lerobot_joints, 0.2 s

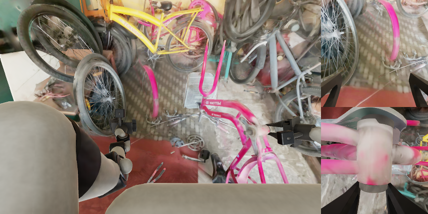R joints -18 82 -44 -86 -23 -37 2, 443 -373 590, 58 50 -64, 68 14 72, 32. L joints -8 -5 25 -41 -15 -23 -15, 619 261 437, 94 0 -34, 0 -100 -1, 90. Torso joints 391. Base. Camera 64 60 1116, 69 1 -72, 1 -100 -1
{"right_j1.pos": -17.7, "right_j2.pos": 81.8, "right_j3.pos": -43.9, "right_j4.pos": -86.3, "right_j5.pos": -22.8, "right_j6.pos": -37.4, "right_j7.pos": 1.9, "right_grip.pos": 36, "left_j1.pos": -8.2, "left_j2.pos": -4.7, "left_j3.pos": 25.3, "left_j4.pos": -40.6, "left_j5.pos": -14.6, "left_j6.pos": -22.6, "left_j7.pos": -14.5, "left_grip.pos": 100, "t1.pos": 391.3, "forward.pos": 0.0, "left.pos": 0.0, "turn_left.pos": 0.0}

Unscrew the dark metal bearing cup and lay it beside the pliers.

{"right_j1.pos": -11.9, "right_j2.pos": 80.6, "right_j3.pos": -40.5, "right_j4.pos": -86.3, "right_j5.pos": -30.4, "right_j6.pos": -35.3, "right_j7.pos": 17.2, "right_grip.pos": 0, "left_j1.pos": -8.2, "left_j2.pos": -4.7, "left_j3.pos": 25.3, "left_j4.pos": -40.6, "left_j5.pos": -14.6, "left_j6.pos": -22.6, "left_j7.pos": -14.5, "left_grip.pos": 99, "t1.pos": 391.3, "forward.pos": 0.0, "left.pos": 0.0, "turn_left.pos": 0.0}
